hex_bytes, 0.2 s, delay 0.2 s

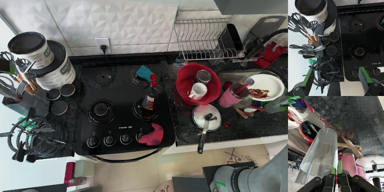R 727 639 299, -40 84 36, -54 11 -84, 7. L -375 322 239, -5 87 48, 100 1 7, 91. Camera 790, 4 88 48, 100 -5 0

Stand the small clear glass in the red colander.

5E199988467263F71FFFD800800800800800800000
